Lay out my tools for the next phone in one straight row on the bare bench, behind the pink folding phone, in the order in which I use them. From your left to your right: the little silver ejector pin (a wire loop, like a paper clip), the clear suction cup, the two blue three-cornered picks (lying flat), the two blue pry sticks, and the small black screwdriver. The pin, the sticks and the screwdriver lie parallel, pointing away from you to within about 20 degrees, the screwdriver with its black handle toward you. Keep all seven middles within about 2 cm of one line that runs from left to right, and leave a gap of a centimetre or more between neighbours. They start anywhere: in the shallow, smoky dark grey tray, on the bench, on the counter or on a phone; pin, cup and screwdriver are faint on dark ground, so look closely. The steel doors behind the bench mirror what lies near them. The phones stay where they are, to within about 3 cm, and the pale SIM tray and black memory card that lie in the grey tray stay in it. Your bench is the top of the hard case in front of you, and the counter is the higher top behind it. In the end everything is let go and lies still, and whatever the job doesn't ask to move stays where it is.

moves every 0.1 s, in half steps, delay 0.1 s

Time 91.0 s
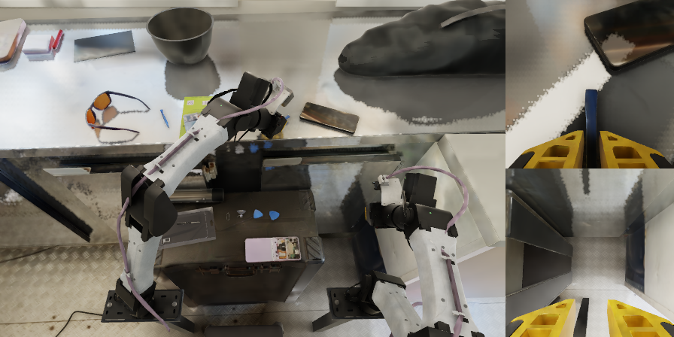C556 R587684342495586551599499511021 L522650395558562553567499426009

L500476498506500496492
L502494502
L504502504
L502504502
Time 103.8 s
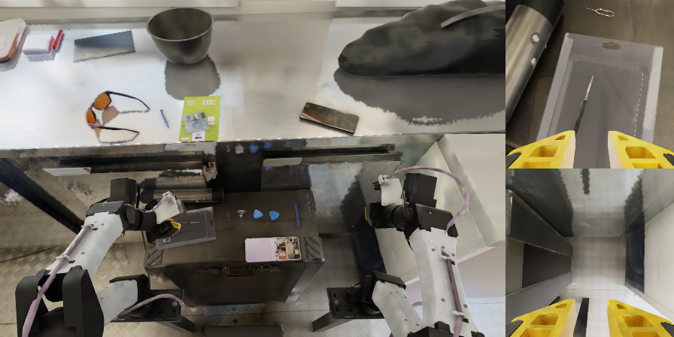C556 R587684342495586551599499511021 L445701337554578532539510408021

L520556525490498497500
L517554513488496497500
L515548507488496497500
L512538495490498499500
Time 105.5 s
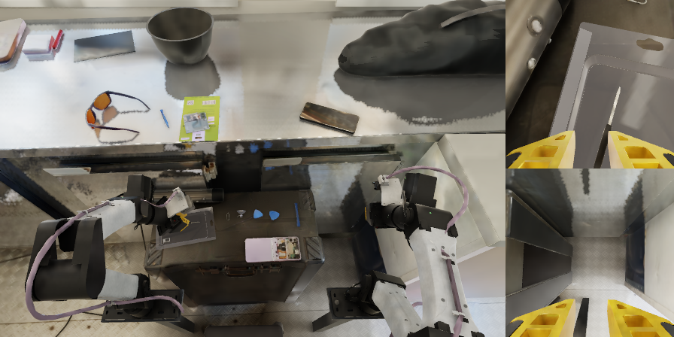C556 R587684342495586551599499511021 L448713344556579527540503408021

L497522480492500507500
L497518484494498504500
L496512494
L496510494
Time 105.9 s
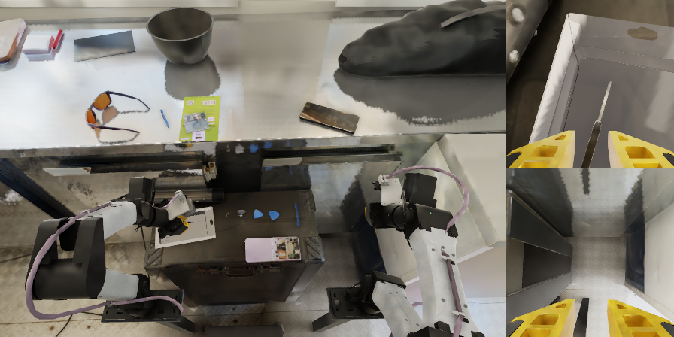C556 R587684342495586551599499511021 L449714342555580525539501408021

L496508496
L496508496
L498508496
L498506496
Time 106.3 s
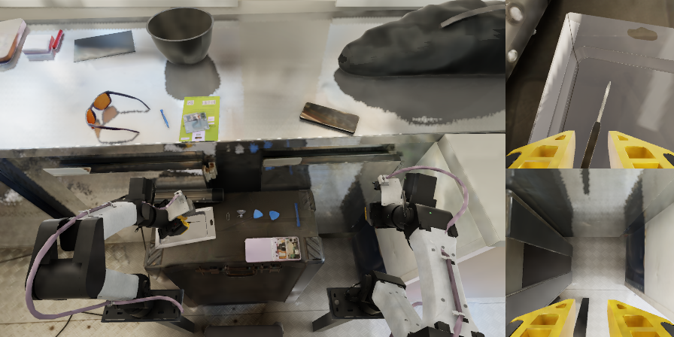C556 R587684342495586551599499511021 L449714342555580525539502408021

L498506496
L498506496
L498506496
L498506496
L498506496
L498506496
L498506496
L498506496496498502479
L498506496496498502479
L498504498498500502495
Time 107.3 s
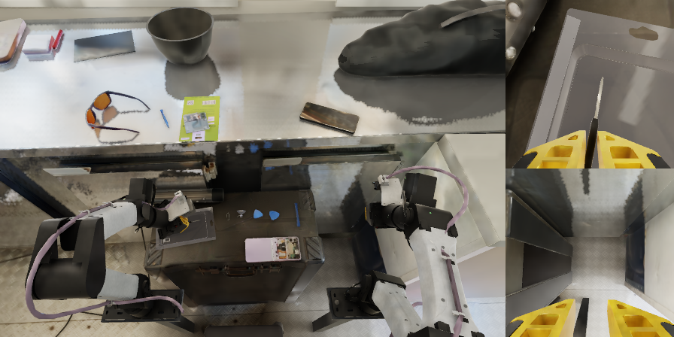C556 R587684342495586551599499511021 L449715342555580525540501408005

L498502498
L498502496
L498502498
L500486504506500500497
L503470512512500497497
L504438500518500495497
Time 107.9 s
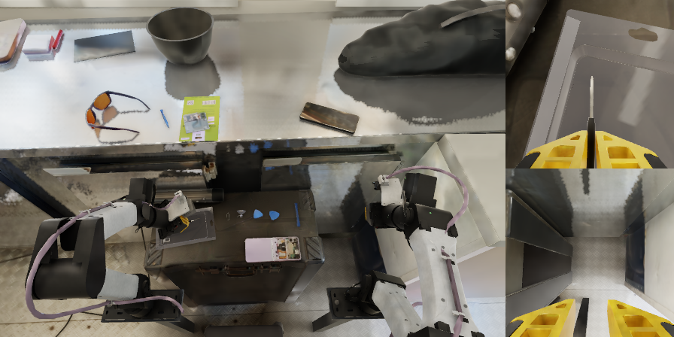C556 R587684342495586551599499511021 L448715342554580525540502408004

L509410485520500493497
L512418495521502490497
L511446507517502491497
L511470507507502489497
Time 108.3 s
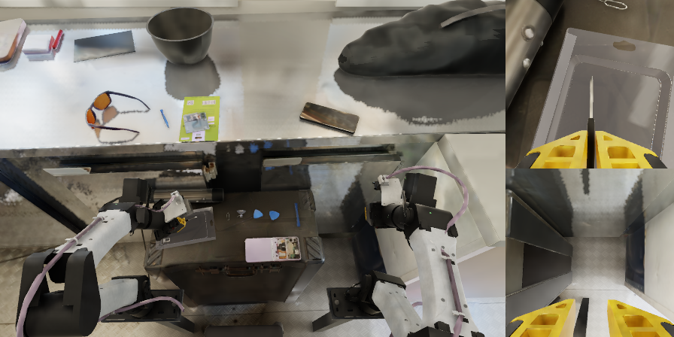C556 R587684342495586551599499511021 L448707340553579531541508409004

L511474507507502489497
L511474509507502489497
L511474509507502489497
L511474509507504489497
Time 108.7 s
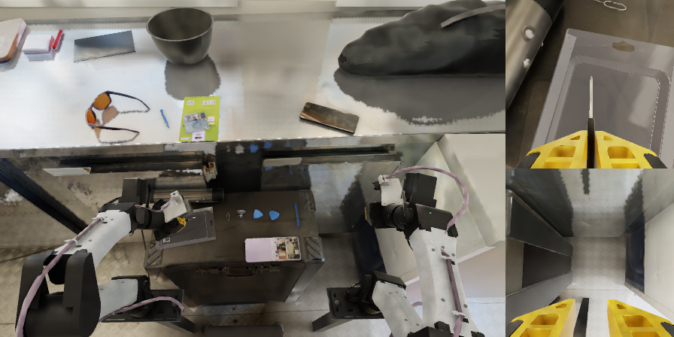C556 R587684342495586551599499511021 L448707339553579531541508409004

L511478507507504491497
L507482508506502496497
L503486510
L501490508
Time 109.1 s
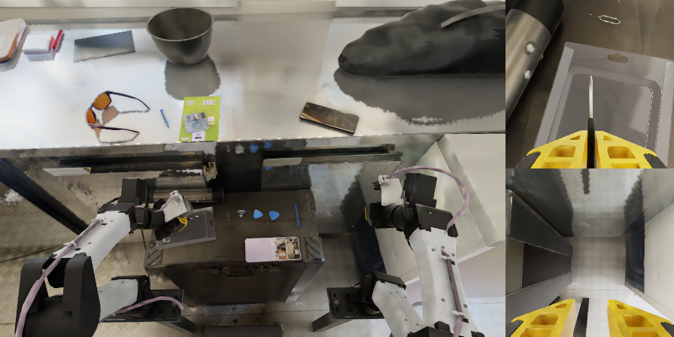C556 R587684342495586551599499511021 L450705339556576531540508409004

L498494506
L498496504
hold
hold
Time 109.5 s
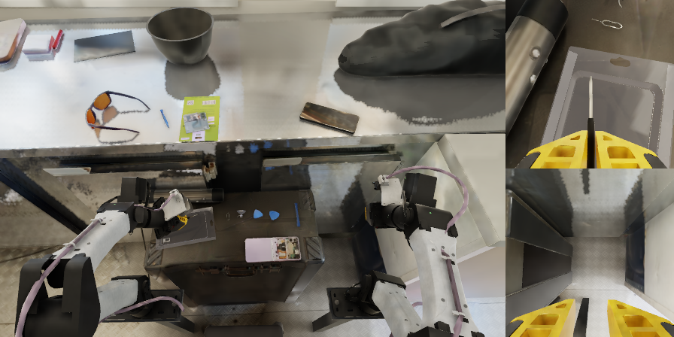C556 R587684342495586551599499511021 L450704340557576532540509409004

hold
hold
L524498502498492500497
L550494504498482500497
L570494503496470498497
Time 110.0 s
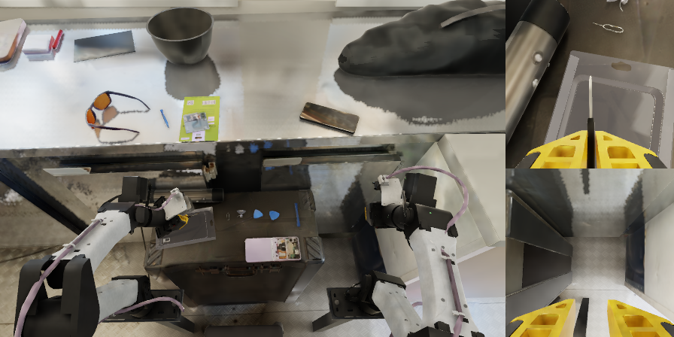C556 R587684342495586551599499511021 L452702342557575534540511409004

L570508495486458499497
L555524488478454502497
L550528494476448504497
L550524500482446503497
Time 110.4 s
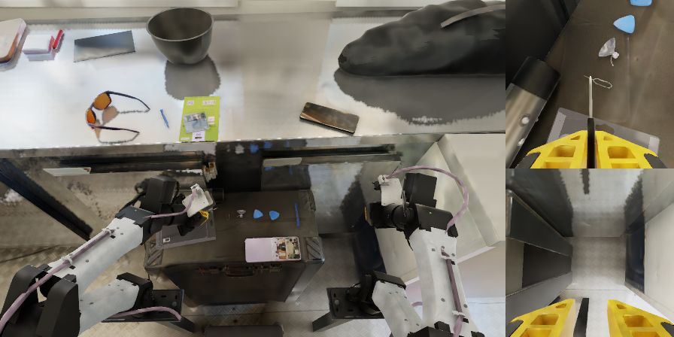C556 R587684342495586551599499511021 L468698342556573539548511413004

L553522508484446505497
L555514516488444505497
L560500526494442504497
L562492530498444502497
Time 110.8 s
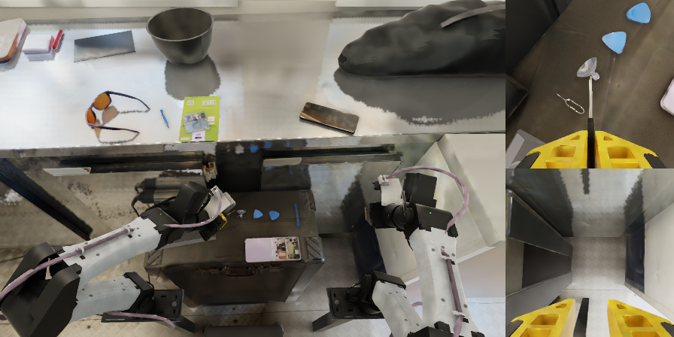C556 R587684342495586551599499511021 L481700340548578541561504421004

L562492530500444502497
L562496530502444502497
L562500528502446502497
L562506526502446504497
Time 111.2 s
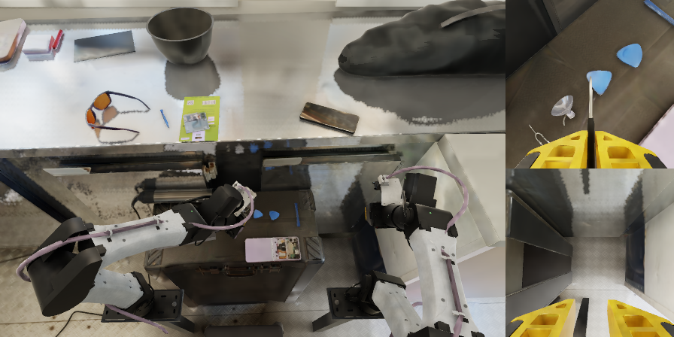C556 R587684342495586551599499511021 L495698342539579547575502434004

L564508524502446504497
L566508523504448502497
L566508523506450502497
L566510523506450502497
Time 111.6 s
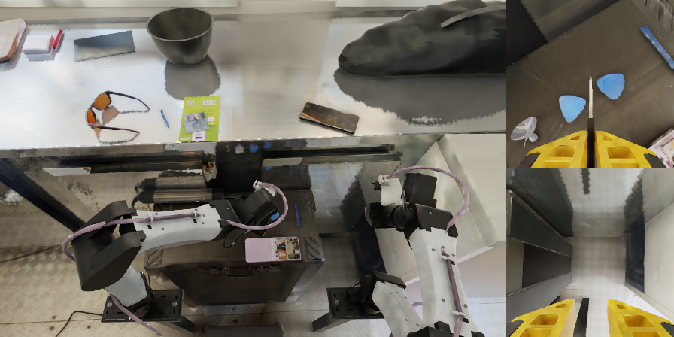C556 R587684342495586551599499511021 L509699344528581551587502450004

L568512521508452501497
L570514521508452499497
L572514521510454499497
L572516521510454499497
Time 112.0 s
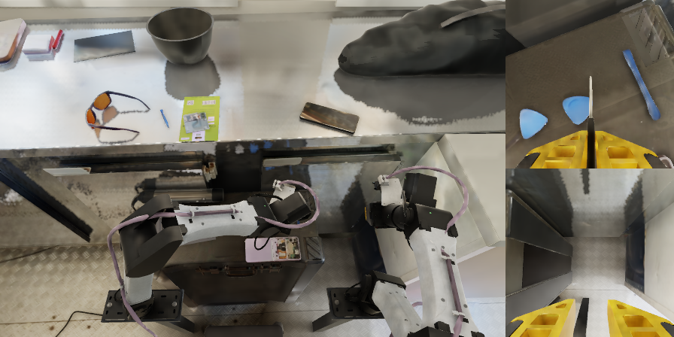C556 R587684342495586551599499511021 L522701345516583553595503468004

L574520519510456499497
L574524519510458499497
L567526517512462499497
L555534518512468499497
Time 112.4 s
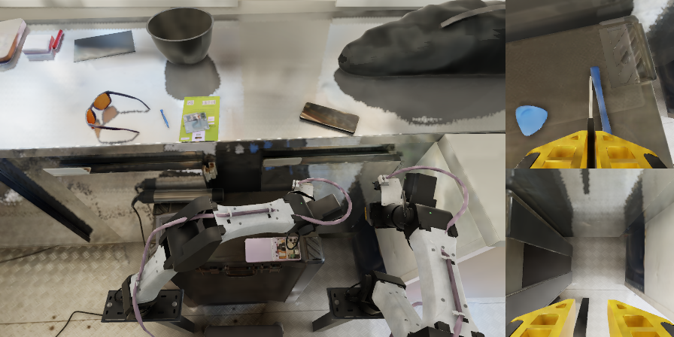C556 R587684342495586551599499511021 L536703347505584554599504486004

L541538515514474499497
L529540514512478501497
L519538513512482505497
L511530509512488505497
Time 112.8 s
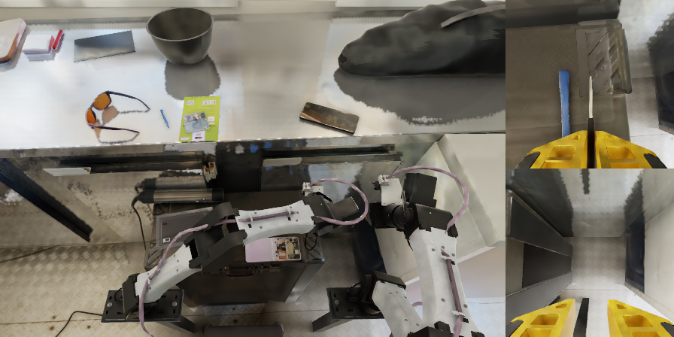C556 R587684342495586551599499511021 L544707349500584555600502497004

L505530508512492505497
L498530506511494507497
L499532508511496509497
L497536508511496509497
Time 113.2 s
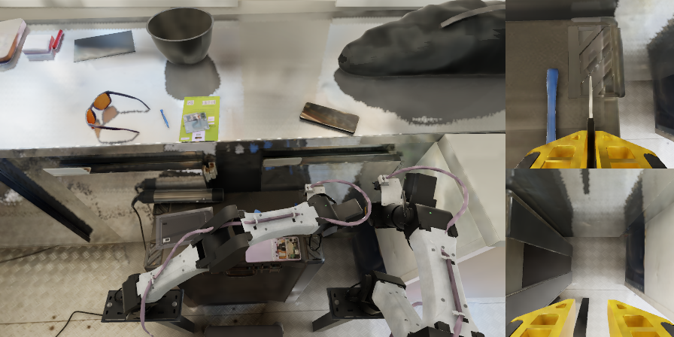C556 R587684342495586551599499511021 L546710349499584555600500500004

L494538506511498511497
L496538506511498509497
L496532506511498509497
L496526506511498507497
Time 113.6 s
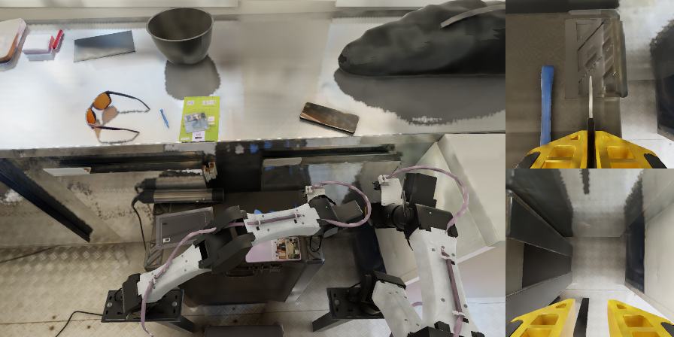C556 R587684342495586551599499511021 L546713349498584555600502501004

L496522506511498507497
L496520506511498507497
L496520506511498507497
L496520506511498507497
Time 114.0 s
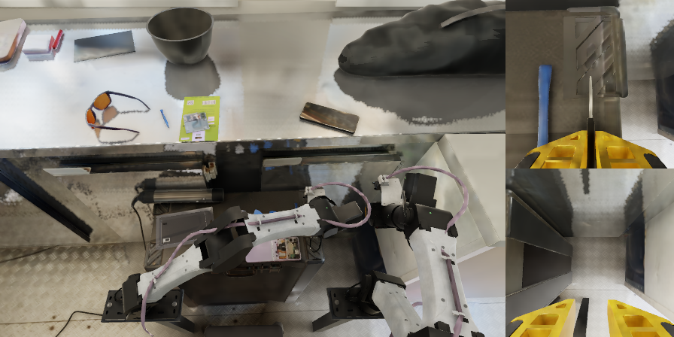C556 R587684342495586551599499511021 L546713349498584555600502501004

L496516504509498507497
L496508502506498506497
L498502502
L496502502
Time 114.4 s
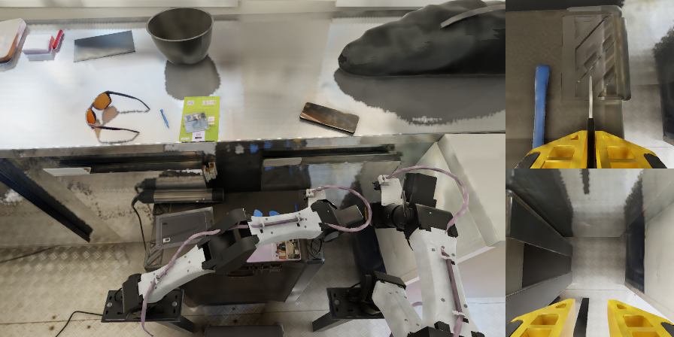C556 R587684342495586551599499511021 L547715350496581558600504502004

L496502500
L496502500
hold
hold
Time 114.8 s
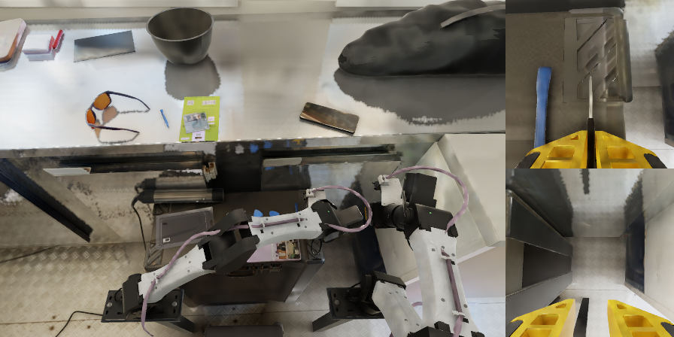C556 R587684342495586551599499511021 L546715350495581559600505502004

hold
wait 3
L500502500500500500515
L500502500500500500515
L500502500500500500511
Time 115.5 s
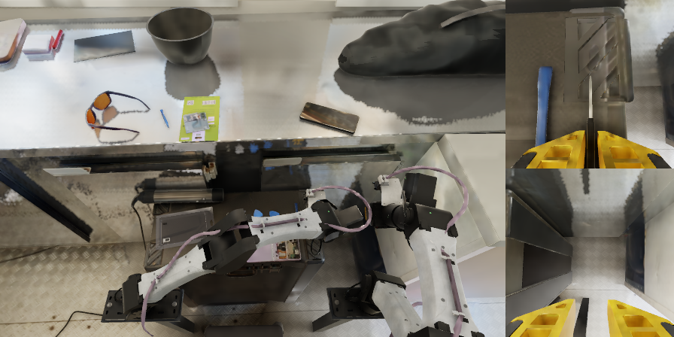C556 R587684342495586551599499511021 L546715350494581559600505502012

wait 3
L502484500502500496500
L506468502504500494500
L508448503505500490500
L513426507507500485500
L508406505507500483500
L504384504509500483500
L483376509507498483500
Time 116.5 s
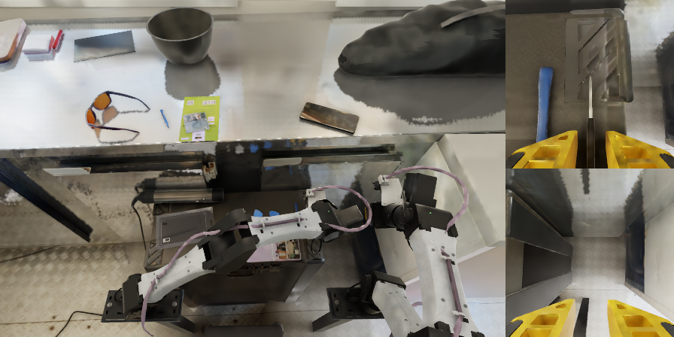C556 R587684342495586551599499511021 L546714350495581559600505502018

L463380517507496485500
L431388521505494490500
L408400529504490494500
L390400536502488496500
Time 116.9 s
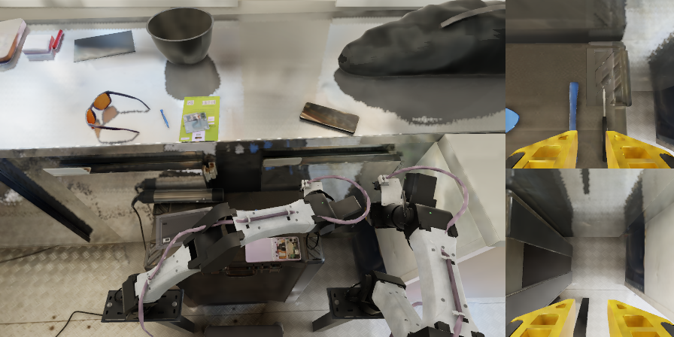C556 R587684342495586551599499511021 L540700351497580560600501504018

L386398536500488496500
L384396532500490496500
L382400526498492496500
L381404522498492498505
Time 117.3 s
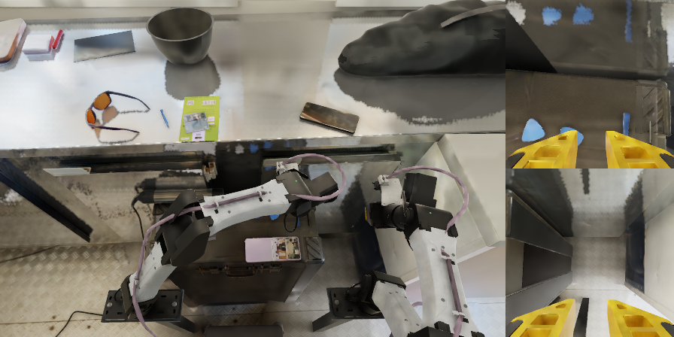C556 R587684342495586551599499511021 L522687358492580560599500513018

L381410520498494498505
L381412520498494498500
L379414519496494500500
L381416518496494500500
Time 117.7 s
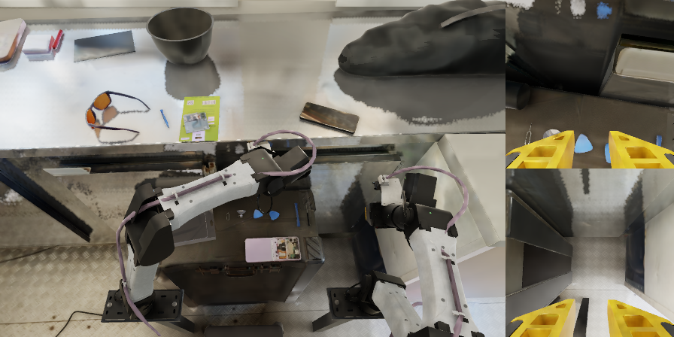C556 R587684342495586551599499511021 L503674363487580558598501520022

L383418518496494498500
L383418518496496498500
L385416518498496498500
L401420517500498496505
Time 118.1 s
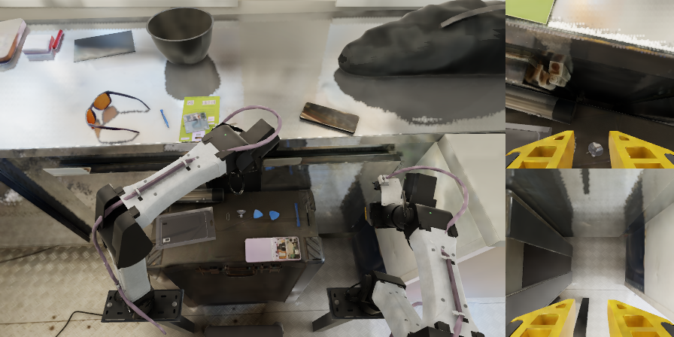C556 R587684342495586551599499511021 L482663369481582554596504528022

L417424516502500494505
L425430513502502494500
L452446503502504496500
L450450506504504496500
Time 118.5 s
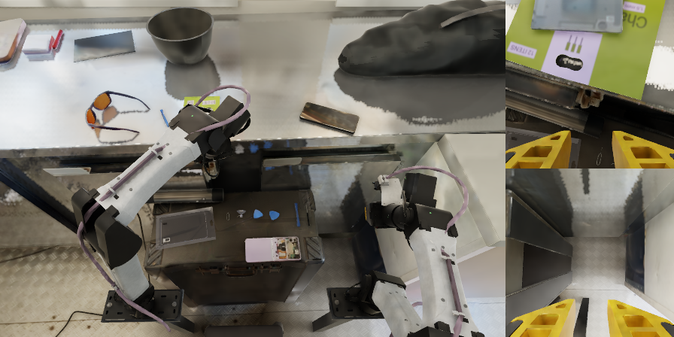C556 R587684342495586551599499511021 L468656373477583551594505533027

L441450512504502496500
L423446517504500494500
L442450508506500494500
L446454508506502496500
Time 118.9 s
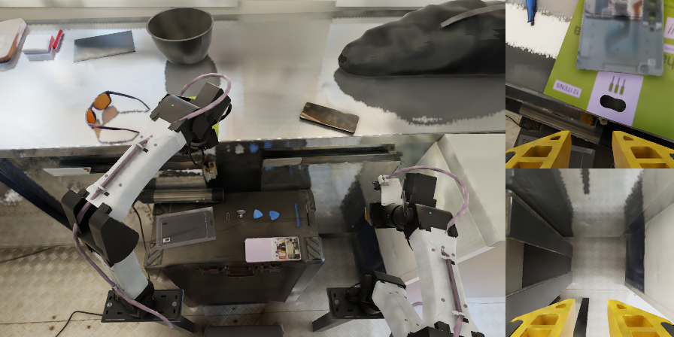C556 R587684342495586551599499511021 L458652378475583550593506536027

L441456512504502496500
L427456519504502496500
L445462512
L453468511502504498500
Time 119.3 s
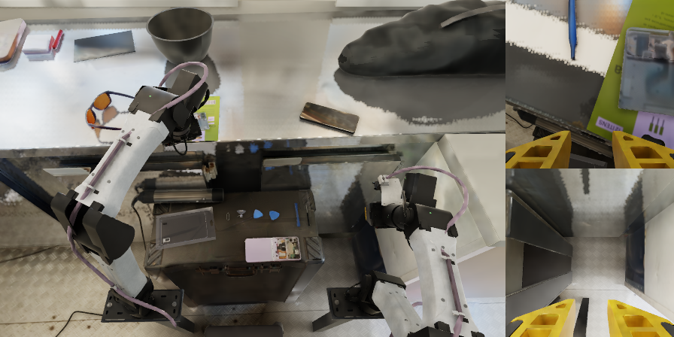C556 R587684342495586551599499511021 L447649382474583549592506540027

L455468513
L453470515502502496500
L455482515
L477488510
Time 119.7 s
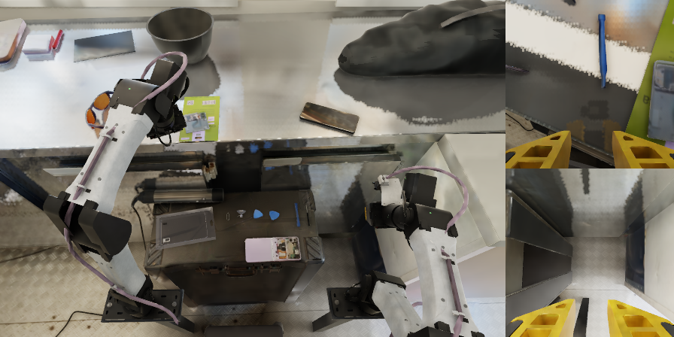C556 R587684342495586551599499511021 L438645385473583549591505542027

L482490507
L484488505500506498500
L482486505
L484486505502502498500
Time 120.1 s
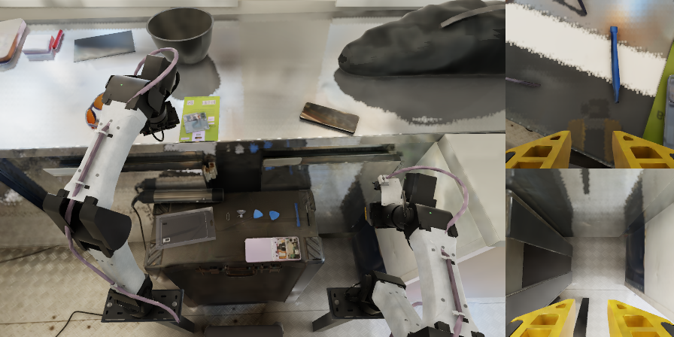C556 R587684342495586551599499511021 L434645387473583548591505542027

L486488505
L486488503
L486488503
L488488503
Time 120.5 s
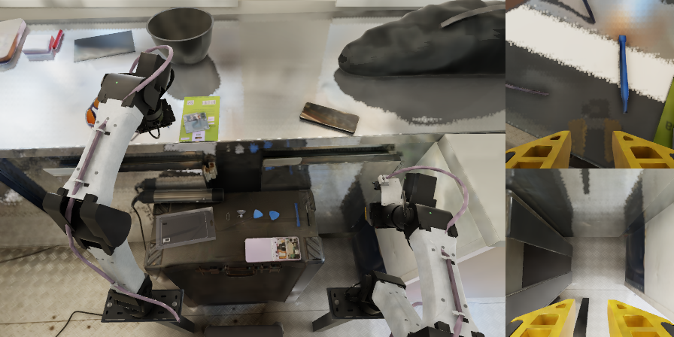C556 R587684342495586551599499511021 L431645388472583548590506543027

L494488500
L498488500
L502488498
L502490498
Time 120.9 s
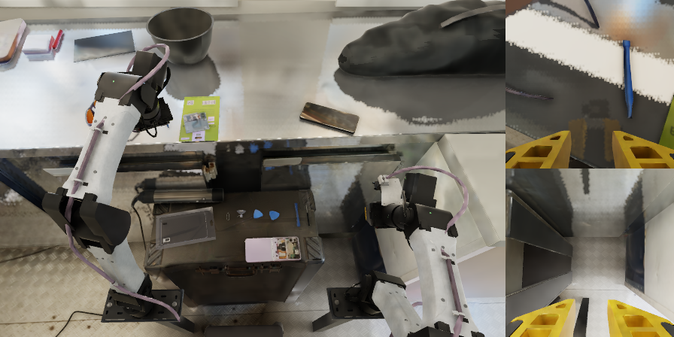C556 R587684342495586551599499511021 L430644388472583548590506542027

L502490498
L502490498
L500492498
L500494496
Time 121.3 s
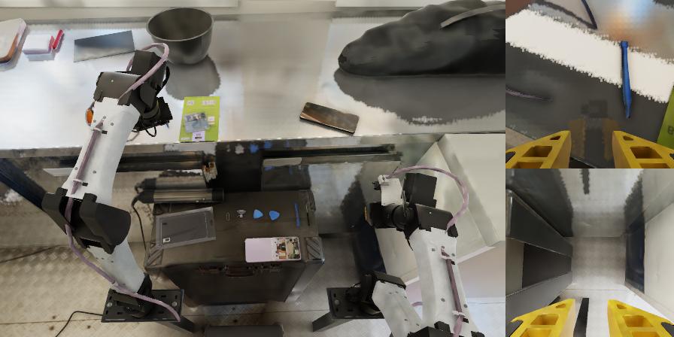C556 R587684342495586551599499511021 L430644389473583549591505541027

L500494496
L500494496
L500494496
L500494496
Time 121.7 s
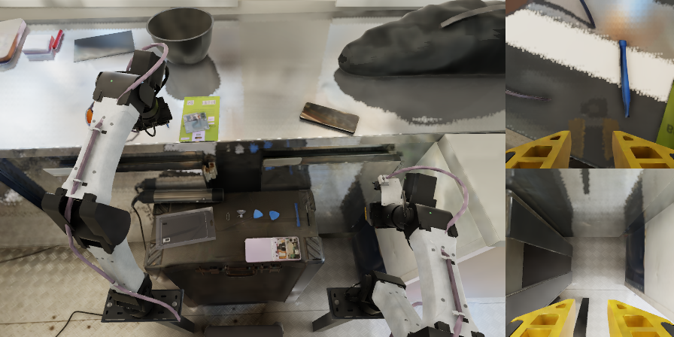C556 R587684342495586551599499511021 L430644389474584549591504541027

L500494496
L500494496
L498494498
L498494498
L500496498
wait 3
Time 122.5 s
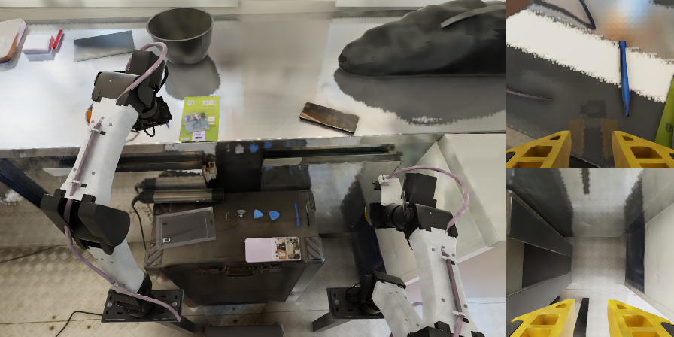C556 R587684342495586551599499511021 L430643388474583549591504541027

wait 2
L502518526
L506532552502498502500
L506540562
L507556566498498502500
L505554564
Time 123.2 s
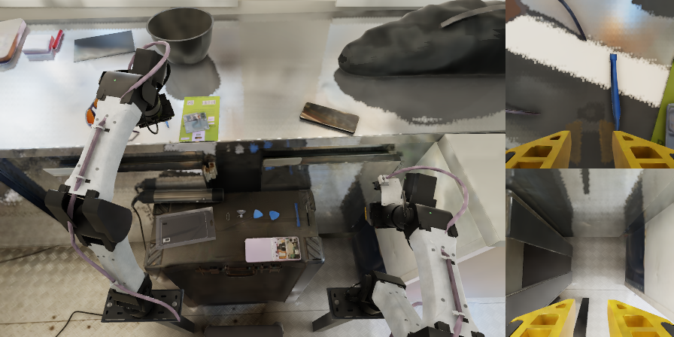C556 R587684342495586551599499511021 L432645394475582552591502541027

L502546558500498502500
L502542550
L501536540
L498536530
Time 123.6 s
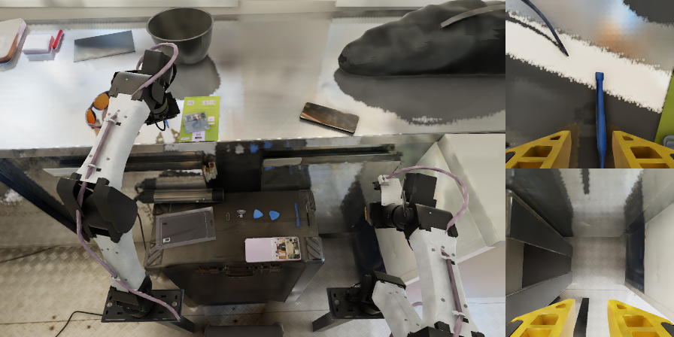C556 R587684342495586551599499511021 L433650401475581553591502541027

L498536526494498502500
L498538522492498503500
L497544520490498503500
L499544518490498503500
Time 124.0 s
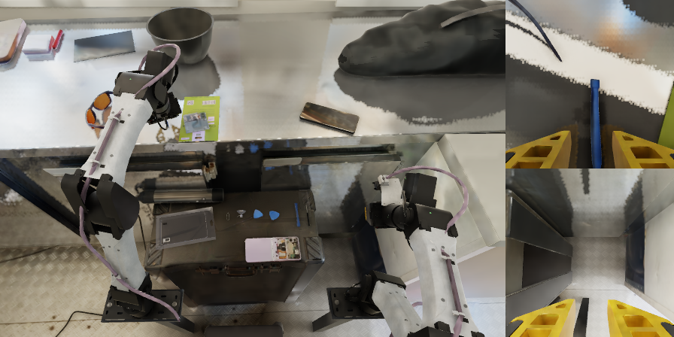C556 R587684342495586551599499511021 L433652403475582552591502541027

L497540516492498503500
L497536514492498503500
L497534514492498503500
L497532514492498503500
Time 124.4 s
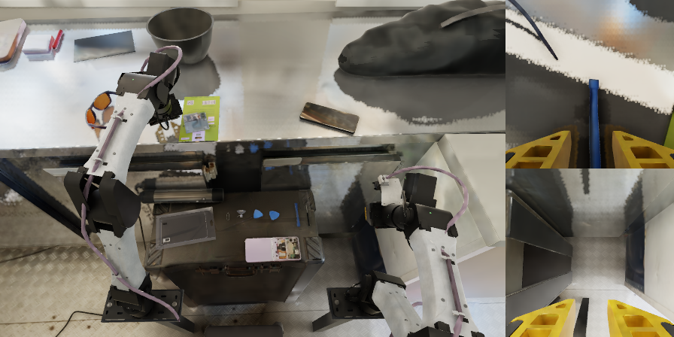C556 R587684342495586551599499511021 L433654404474582551591503541027

L497530512494498502500
L497524510
L497522510
L499522510
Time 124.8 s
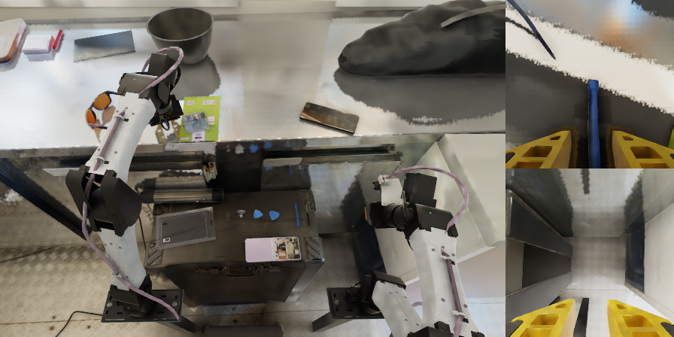C556 R587684342495586551599499511021 L433656404474583550591504541027

L499516508
L498510504
L498510504
L498510502
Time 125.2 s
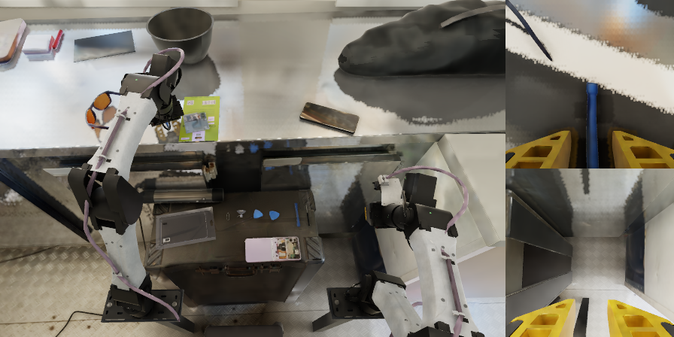C556 R587684342495586551599499511021 L432657405474583549591504541027

L500510500
L500508500
L500508500
L500508500
L500508498
L500508498
L502508498
L500508498
L500508498
L500508498
L500508498498502500474
L500508498498502500474
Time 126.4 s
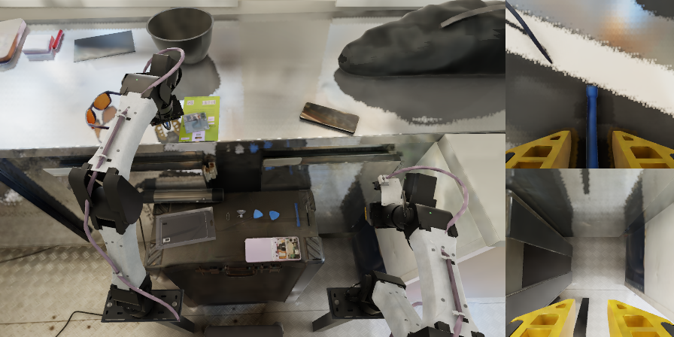C556 R587684342495586551599499511021 L432657406473583550591504542018

L500508496496500500492
L500508496496500500495
L500506496496500500495
L500506496496500500495
L499490492500500500495
L499472490506500500495
L498446474508502499495
L495422456510500499495
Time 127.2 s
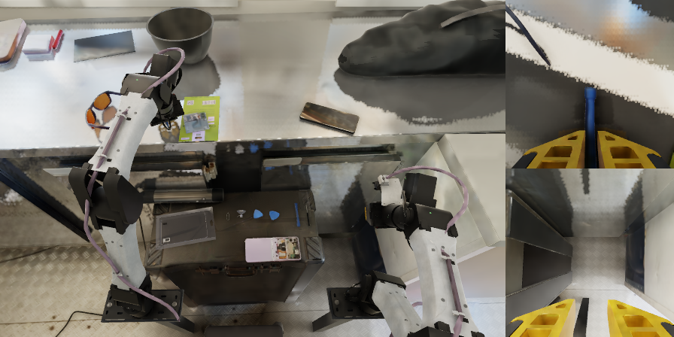C556 R587684342495586551599499511021 L432657406473582550591504542007

L495422460512500499495
L498426476516502497495
L501428490520502497495
L503428490520502497495
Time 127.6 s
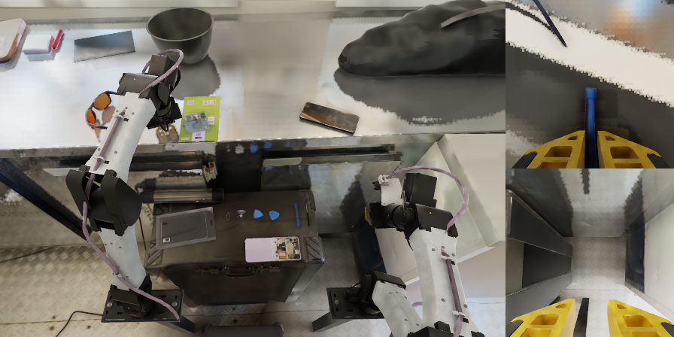C556 R587684342495586551599499511021 L431657401472585545591508542007

L503428492520502497495
L501428492522502496495
L504430494522502496495
L504440494518502497495
L504464500512502497495
